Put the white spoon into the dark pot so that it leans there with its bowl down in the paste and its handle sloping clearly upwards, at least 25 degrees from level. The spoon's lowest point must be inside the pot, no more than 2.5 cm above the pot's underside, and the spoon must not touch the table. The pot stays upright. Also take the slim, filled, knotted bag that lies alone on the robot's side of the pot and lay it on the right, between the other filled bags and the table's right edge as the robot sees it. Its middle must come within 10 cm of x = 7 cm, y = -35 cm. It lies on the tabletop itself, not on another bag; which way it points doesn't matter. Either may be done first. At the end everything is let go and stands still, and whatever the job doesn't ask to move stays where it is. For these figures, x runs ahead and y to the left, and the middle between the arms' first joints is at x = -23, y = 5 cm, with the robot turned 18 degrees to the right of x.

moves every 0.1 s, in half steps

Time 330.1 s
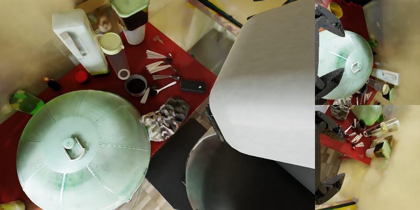C571 R579614381425559531538500592093e639625305 L425616221467558575591499540093e503626163

R483516487500492497494
R466532478501482494494
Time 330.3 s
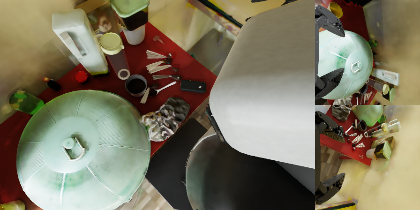C571 R577616380425559528534499594091e639626304 L425616221467558575591499540093e503626163

R442558458499470488485
R428574449499462486487e525482477
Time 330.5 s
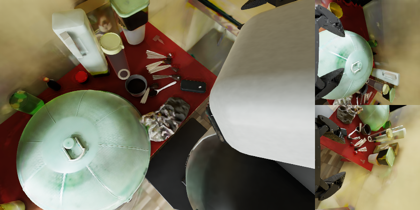C571 R570622376425563520523497597083e639626302 L425616221467558575591499540093e503626163

R418582439499458486479e534472485
R422586438499458481485
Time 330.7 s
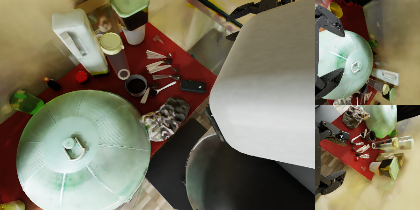C571 R562630370426567509508495600072e643623302 L425616221467558575591499540093e503626163

R418588436499456481479
R418586436500456483485
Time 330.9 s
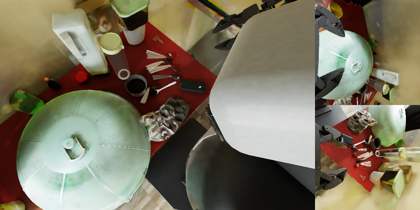C571 R553638364430571499492494600061e644621305 L425616221467558575591499540093e503626163

R418586436498456484479
R419586438498456484485
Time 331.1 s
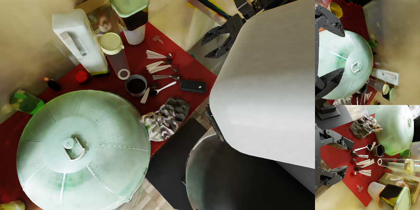C571 R545647358435575488477495597050e644618312 L425616221467558575591499540093e503626163

R419586440500458483479
R421586439500460483485
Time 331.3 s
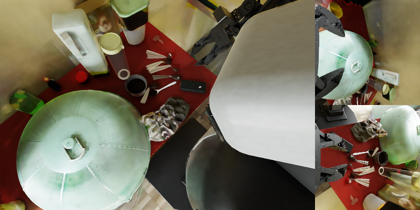C571 R537656352442579479463497593038e642617321 L425616221467558575591499540093e503626163

R425590446499468488486
R431596454500476493492
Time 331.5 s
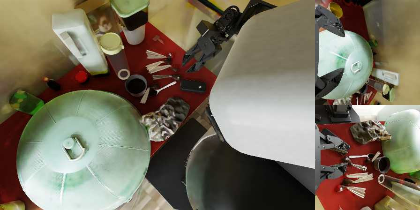C571 R529665347447581474453498588031e637617328 L425616221467558575591499540093e503626163

R450582465499486496495
R464564474500494497500
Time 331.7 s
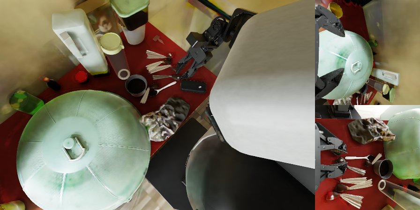C571 R525673344450582472450499586028e634619330 L425616221467558575591499540093e503626163

R482532489
R495508494
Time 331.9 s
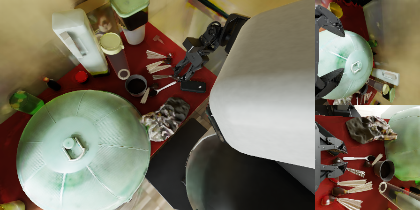C571 R523676343450582471449499586028e632620330 L425616221467558575591499540093e503626163

hold
hold
R489512495
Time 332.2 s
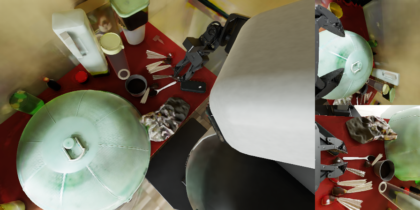C571 R523676343450582472449499586028e632620330 L425616221467558575591499540093e503626163

R480522493
R475528486
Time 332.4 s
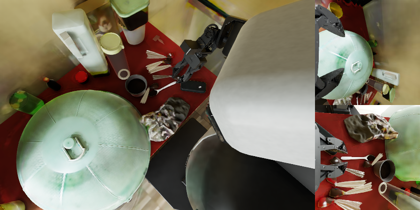C571 R521679342450582472450499586028e630621330 L425616221467558575591499540093e503626163

R473530487
R473530487
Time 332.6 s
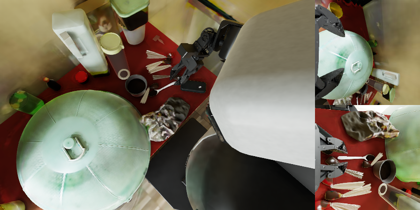C571 R518682341450582472449499586028e628623330 L425616221467558575591499540093e503626163

R473528487499498498500
R482518493500498500473
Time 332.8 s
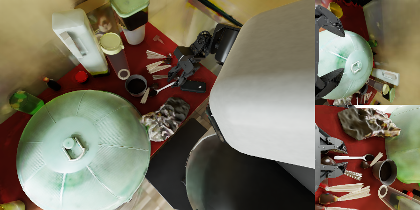C571 R516684340451582471449499586023e626624330 L425616221467558575591499540093e503626163

R492508496500500500473
R497504500500500500481
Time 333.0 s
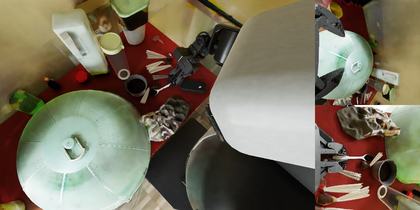C571 R515685339450582471449499586009e625625330 L425616221467558575591499540093e503626163

R500504500500500500492
R500504500500500500492
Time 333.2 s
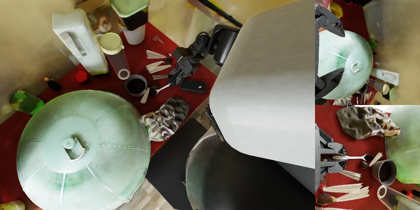C571 R515685339450582471449499586009e625625330 L425616221467558575591499540093e503626163

R502504499499500498492
R503504500
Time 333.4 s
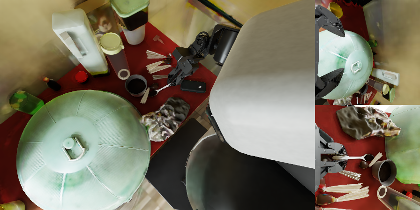C571 R515685339450582471448499586009e625625330 L425616221467558575591499540093e503626163

R503502500
R502502499
R502504499
R502504499
R502502499
R500502500
R500504500
R502504499
R503502500
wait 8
R500480500
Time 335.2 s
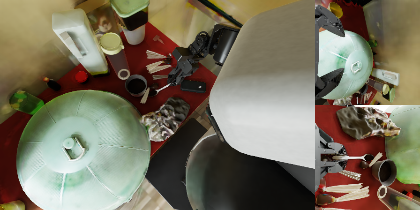C571 R516684339451582471449500586009e625625330 L425616221467558575591499540093e503626163

R500456500
R487416502511490492492
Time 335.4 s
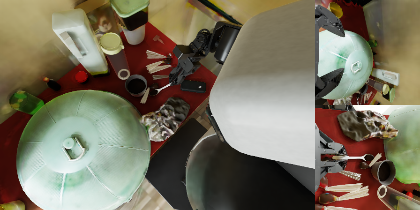C571 R517680339454584470448502586009e624623333 L425616221467558575591499540093e503626163

R476394505521482485492
R458382506530474480492
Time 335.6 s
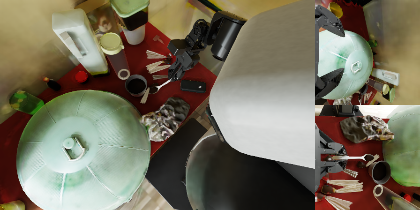C571 R515670340463589474443500582009e616619343 L425616221467558575591499540093e503626163

R455388506533470474492
R430406509536468471492
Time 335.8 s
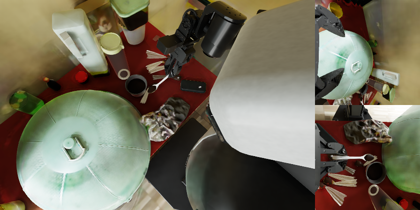C571 R511661340474595480436499576009e602611354 L425616221467558575591499540093e503626163

R411424518538468467492
R393450524536470468492e302374549
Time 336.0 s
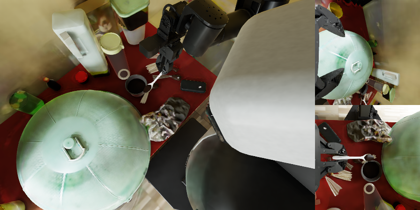C571 R503655340488598488428500569009e584601360 L425616221467558575591499540093e503626163

R385468530536472471492e318384512
R407480526527480480492
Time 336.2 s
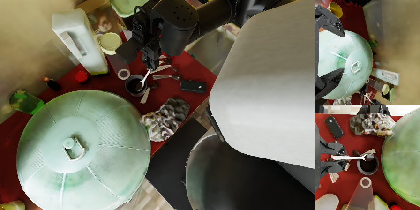C571 R492653343498600498422499562009e567591361 L425616221467558575591499540093e503626163

R433488517519488486492
R466494508510494493492
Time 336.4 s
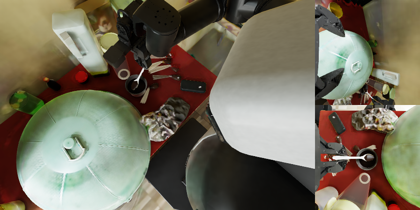C571 R487652344502600503420500560009e560588360 L425616221467558575591499540093e503626163

R487494502e483478497
R497498502e497484502
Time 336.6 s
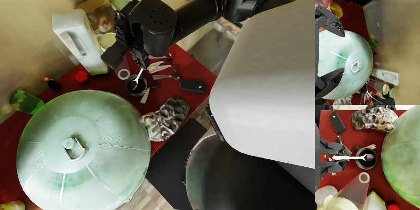C571 R486653344503600504419500559009e558586359 L425616221467558575591499540093e503626163

R497494502
R497496500
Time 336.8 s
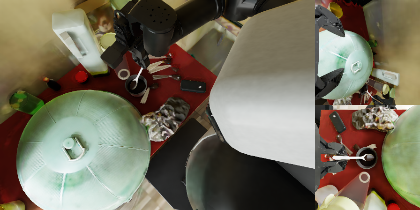C571 R486652345503600504419500559009e558585359 L425616221467558575591499540093e503626163

R497496500
R499496498
R499496498
R497496500
R497496500
R497496500
R497496500
R497496500
R497496500
hold
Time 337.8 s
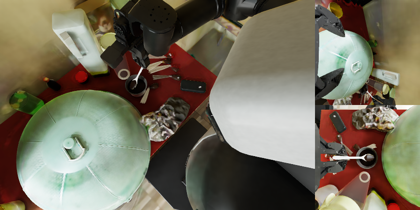C571 R486652345502600504419499559009e558585359 L425616221467558575591499540093e503626163

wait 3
R499520498
R500538500
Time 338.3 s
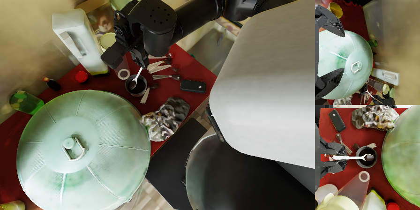C571 R485654345502600505419499559009e558586359 L425616221467558575591499540093e503626163

R504556499
R503560500e499516496
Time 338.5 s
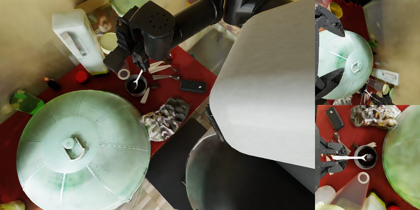C571 R485660345502600504419499558009e559589359 L425616221467558575591499540093e503626163

R504558499e496510495
R504548502
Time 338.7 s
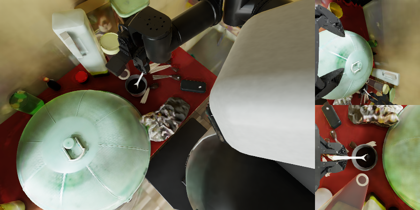C571 R485665345502600505419499559009e558590358 L425616221467558575591499540093e503626163

R503530500500500497532
R504518499499500498532
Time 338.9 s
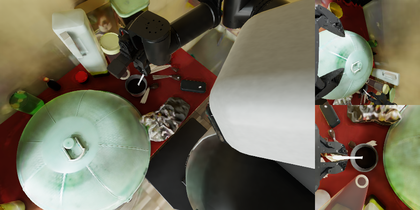C571 R486667345502600505419499558021e558591358 L425616221467558575591499540093e503626163

R500506500499502498527
R503504500499502498511
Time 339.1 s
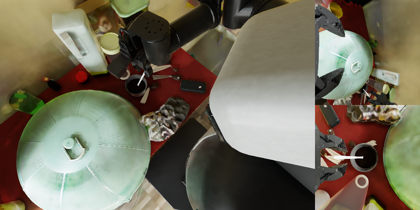C571 R485668345503600504419500559038e558591358 L425616221467558575591499540093e503626163

hold
hold
